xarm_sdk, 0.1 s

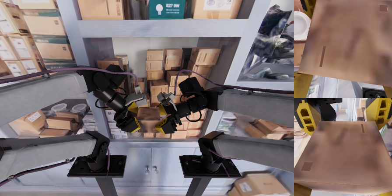R 98 -14 269, -5 90 -43, 100 5 -2, 81. L 99 67 275, 9 -64 -77, -99 -11 -2, 93. Camera -240 22 564, 87 1 -49, 1 -100 0
right.set_servo_cartesian([97.8, -14.3, 268.5, -177.7, -64.3, 90.5])
right.set_gripper_position(729)
left.set_servo_cartesian([99.2, 66.8, 275.0, -178.3, -40.1, -84.5])
left.set_gripper_position(839)

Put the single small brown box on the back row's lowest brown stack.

right.set_servo_cartesian([102.7, -30.2, 284.0, -177.5, -64.7, 87.7])
right.set_gripper_position(630)
left.set_servo_cartesian([88.3, 85.8, 275.5, -180.2, -39.5, -85.2])
left.set_gripper_position(850)
